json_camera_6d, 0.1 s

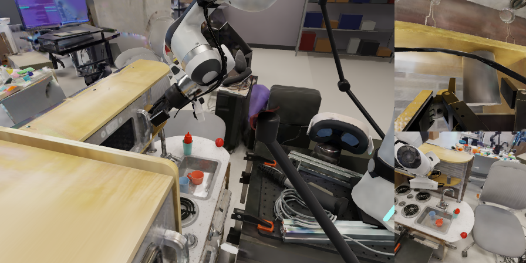R -169 -34 822, -76 58 28, 7 51 -85, 61. Camera 747, 0 -86 -52
{"arm": {"position": [-0.169, -0.034, 0.822], "rotation": [0.640, 0.633, 0.435, 0.073, 0.514, -0.855], "gripper": 0.061}}

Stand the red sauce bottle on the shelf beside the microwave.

{"arm": {"position": [-0.155, -0.038, 0.821], "rotation": [0.640, 0.633, 0.436, 0.074, 0.514, -0.855], "gripper": 0.061}}
